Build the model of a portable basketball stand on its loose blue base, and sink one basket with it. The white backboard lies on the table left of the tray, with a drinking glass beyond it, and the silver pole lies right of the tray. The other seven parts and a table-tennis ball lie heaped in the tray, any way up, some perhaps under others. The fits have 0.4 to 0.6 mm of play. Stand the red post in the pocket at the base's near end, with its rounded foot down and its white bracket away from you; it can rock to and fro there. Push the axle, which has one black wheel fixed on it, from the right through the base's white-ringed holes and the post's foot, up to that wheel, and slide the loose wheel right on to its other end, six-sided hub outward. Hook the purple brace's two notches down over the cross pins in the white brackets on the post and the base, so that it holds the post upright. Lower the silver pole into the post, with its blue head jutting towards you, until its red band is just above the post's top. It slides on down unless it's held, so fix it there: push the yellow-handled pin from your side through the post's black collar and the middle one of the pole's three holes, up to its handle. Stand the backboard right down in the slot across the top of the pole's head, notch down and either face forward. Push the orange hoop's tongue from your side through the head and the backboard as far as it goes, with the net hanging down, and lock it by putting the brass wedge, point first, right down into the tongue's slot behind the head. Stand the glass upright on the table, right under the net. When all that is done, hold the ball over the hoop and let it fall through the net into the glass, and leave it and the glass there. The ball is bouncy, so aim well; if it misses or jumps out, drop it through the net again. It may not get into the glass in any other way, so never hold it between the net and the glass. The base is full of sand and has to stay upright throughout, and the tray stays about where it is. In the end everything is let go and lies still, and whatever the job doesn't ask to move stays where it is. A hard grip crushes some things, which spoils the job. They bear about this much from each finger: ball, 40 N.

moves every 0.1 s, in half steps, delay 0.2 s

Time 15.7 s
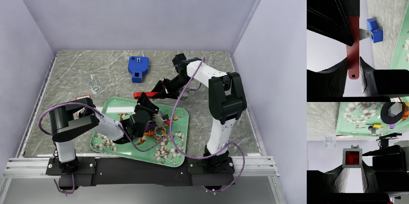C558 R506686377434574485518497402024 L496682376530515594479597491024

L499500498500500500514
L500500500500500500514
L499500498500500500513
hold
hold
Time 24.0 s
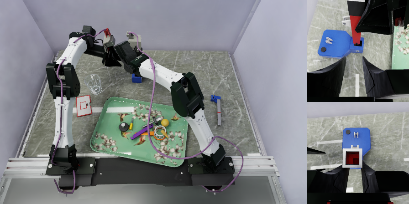C558 R484679429505549587600500494024 L465681428593536503503499400037

R495502498
R497502497
R497502499
R497502499
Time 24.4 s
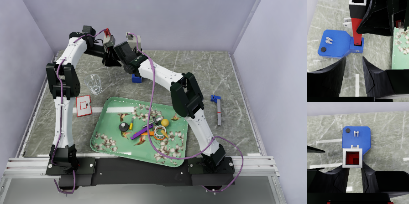C558 R484680428505550587600500494024 L465681428593536503503499400037

R496498500
R496498500
R496496500
R496496500
R496496501
R496496501
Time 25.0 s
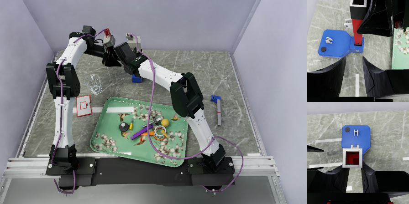C558 R484681428505550586600499494024 L465681428593536503503499400037

R498496501
R498496501
R498496501
R499494503
R499494503
R499496503
R500496500
R503498503
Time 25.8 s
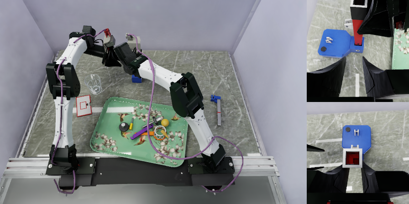C558 R484681428505550587600499495024 L465681428593536503503499400037

R506500504499502503490
R506504504
R506506504
R506508504
R508510503
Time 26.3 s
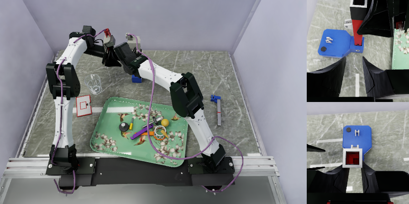C558 R483681428504550587600500495024 L465681428593536503503499400037

R506512504
R508514503
R506510504
R506510504
R506508504
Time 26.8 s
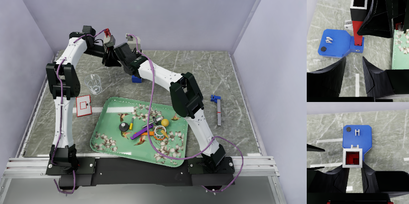C558 R483682428504550587600500495024 L465681428593536503503499400037

R506508504
R506508504
R506508504
R506508504
R503506503
R503506501
R500504500
R500504500
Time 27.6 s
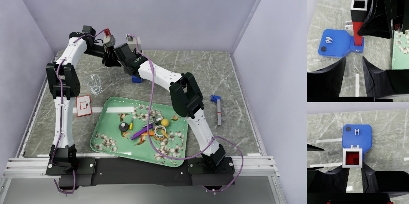C558 R484682428504550587600500495024 L465681428593536503503499400037

hold
hold
hold
R500506500500500500508
R500510500
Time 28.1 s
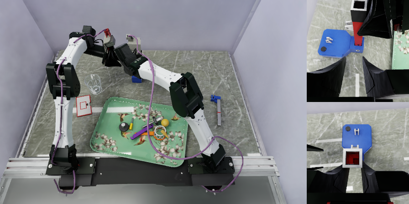C558 R484682428505550586600500494024 L465681428593536503503499400037

R500516500
R498516501
R498512501
R499508503
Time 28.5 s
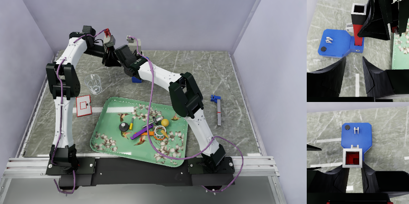C558 R484686428505551586600501494024 L465681428593536503503499400037

R499508503
R499508503
R498508501
R500504500
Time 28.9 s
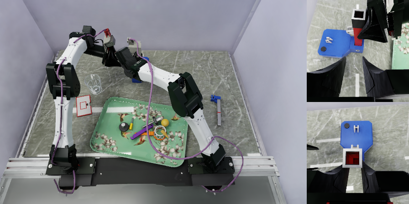C558 R484688428505551586600501493024 L465681428593536503503499400037

R500500500
R500500500
hold
hold
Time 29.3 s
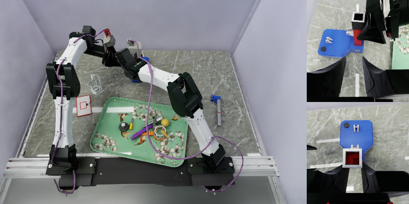C558 R484689428505550586600501493024 L465681428593536503503499400037

hold
hold
R499500498499496498515
R499500498499498498515
R501500497499498498512
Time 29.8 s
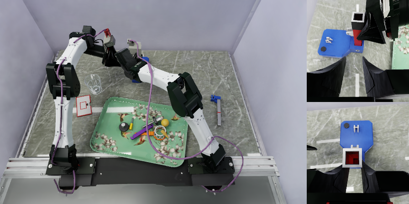C558 R484689428505550587600501493026 L465681428593536503503499400037

R504494499
R504494499
R504494499
R506492493
R506488487499502498500
R505480470
R505466459500506500500
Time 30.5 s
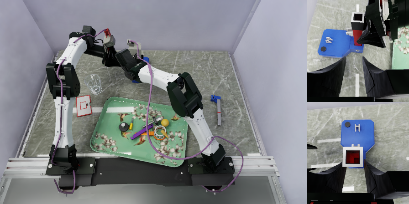C558 R483690428504550586600502494039 L465681428593536503503499400037

R507454448502506499500
R501434442505506502500
R500428451506504504500
R502432463507506506500
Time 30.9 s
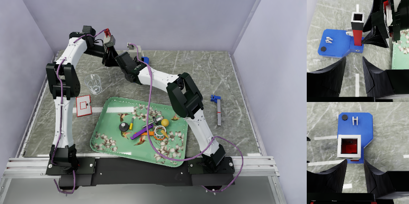C558 R484692423505553585600499495039 L465681428593536503503499400037

R511448479506508504500
R516466487504508500500
R515476490502508499500
R513474490503506501500
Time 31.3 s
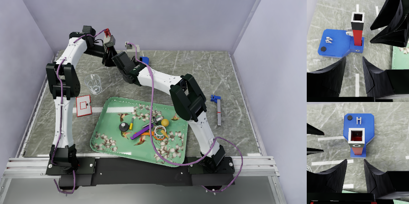C558 R482686419503551586600501496039 L465681428593536503503499400037

R512472491504506500500
R512472491504506500500
R510470492504506500500
R506474493503504501500
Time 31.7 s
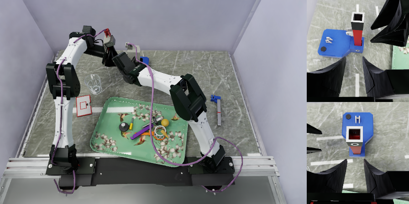C558 R483686418504551586600500495039 L465681428593536503503499400037

R503484497
R500496500
hold
R497504503
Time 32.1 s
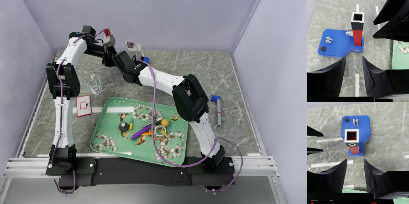C558 R484683417506550586600501493039 L465681428593536503503499400037

R495502504
R495502504
R495502504
R495502504
R495502504
R495502504
R497502503
R498506501
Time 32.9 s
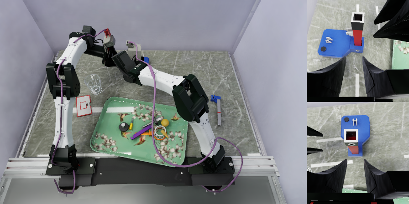C558 R484682417506550586600501493039 L465681428593536503503499400037

R498510501
R500510500
R510504498497496497500
R520500496492492497500
R548484492487488494500 L503504490504502509500
R574468486482482492500 L508506482505504519500
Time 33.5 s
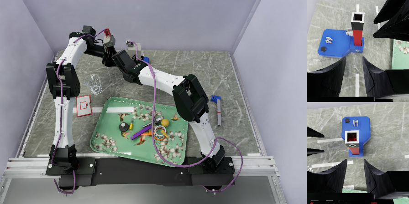C558 R484682418506550586600502493039 L465681428593536503503499400037

R616444482481480490500 L520506451508508531500
R641418481482480492500 L536498421510514541500
R646408477483478496500 L549488384506522543500
R642416472483474496500 L554480369508528542500
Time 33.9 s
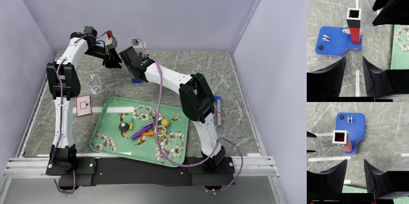C558 R493679417503556583600498498039 L466684424590543501502499400037

R636434468481472495500 L548492354496530534500
R633448467480470493500 L539512347483528528500
R621454470483474494500 L535526349470526522500
R610454469488476496500 L535532349460524518500
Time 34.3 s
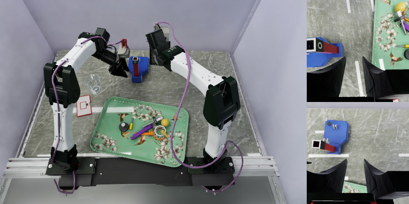C558 R516662417498559581600500503039 L477679403581557489486500401037

R581462470492482497500 L540532355454520514500
R557464475497484499500 L546530360449518512500
R526476479500486500500 L557536377444512511500
R509484484501488502500 L567540392440504511500
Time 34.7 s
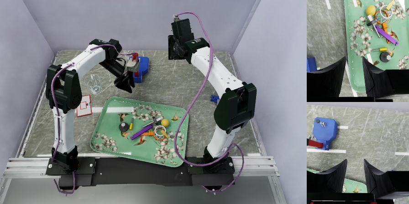C558 R535654416496563578600498507039 L485684379572560465472480406037

R501488487501490502500 L575556417433494516500
R501490487501492502500 L576578436424486521500
R504490488501494502500 L573586463418478528500
R504488488501494502500 L573572489422474531500
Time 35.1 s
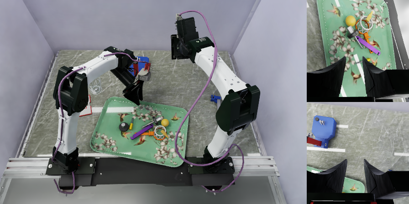C558 R536654415494563577600498509039 L494687366568555451469461413037

R505490490 L569548505433472526500
R505494491 L559536507439474524500
R503502497 L540526499449480518500
R501512497 L530522499460486514500
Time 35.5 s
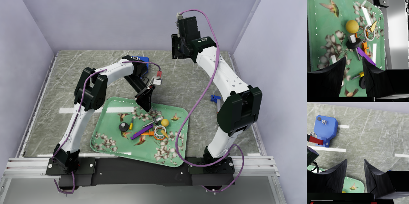C558 R536651414491562578599500512039 L505700366566547441486431429037

R500516500 L517516493469490510500
R500514500 L512508491477492507500
R501508502 L508506488483494505500
R499506503 L506506489486496501500
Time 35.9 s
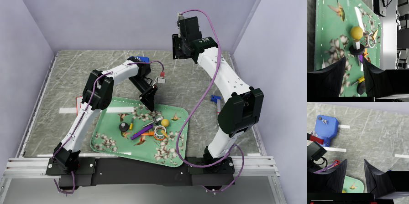C558 R536651414491563577599500512039 L508702367567544440493423436037

R499504503 L506508489487498501500
R499504503 L507508491487498501500
R499504503 L505508491488498503500
R499504503 L503510492490498502500
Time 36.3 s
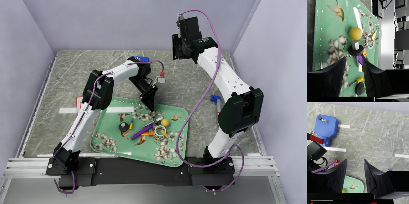C558 R536652414491563577599499512039 L508701366567542439494422438037

R499504503 L501506497
R499504503
R499504503
R499504503
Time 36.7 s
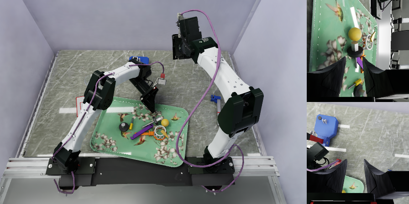C558 R536652414491563577599499512039 L509703365567540438495419442037

R499504503
hold
hold
hold
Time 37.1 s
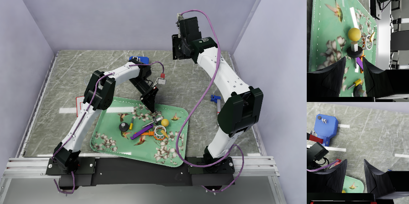C558 R536652414491563577599499512039 L509703365567540438495418442037

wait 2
L507504502504500499500
L516506502506498498500
L529510497506496500500
L539514491506496500500
L544514476
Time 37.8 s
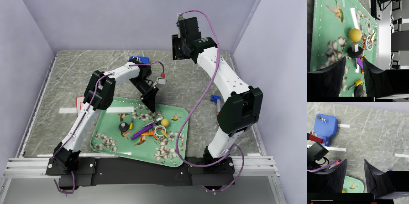C558 R536652414491563577599499512039 L509703366568540439495419442037

L547506471507498497500
L538498472509498496500
L532486477510498494500
L523486487512498493500
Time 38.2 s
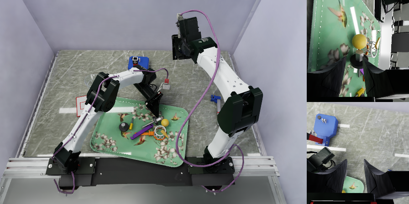C558 R536652414491563577599499512039 L514709361567541438498417444037

L515492490510500494500
L508492493509500496500
L503494492509500496500
L502492493510502498500
